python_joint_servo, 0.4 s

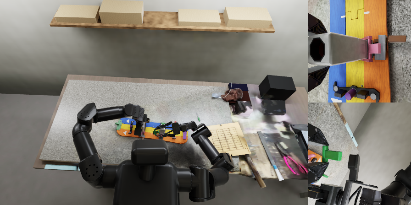R joints 156 -140 -140 -86 -26 -36 70, 349 -30 160, -18 97 -16, 87 24 44, 32. L joints -90 33 -108 -96 -36 -21 -61, 484 77 58, 32 -2 -95, 10 99 1, 55. Camera -151 -37 1344, 53 2 -85, 5 -100 0
right.servo_j([2.731, -2.435, -2.451, -1.494, -0.446, -0.623, 1.220])
right.gripper.move(0.032)
left.servo_j([-1.577, 0.578, -1.884, -1.678, -0.629, -0.365, -1.059])
left.gripper.move(0.055)

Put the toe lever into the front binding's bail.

right.gripper.move(0.000)
left.servo_j([-1.621, 0.592, -1.856, -1.705, -0.589, -0.378, -1.093])
left.gripper.move(0.057)
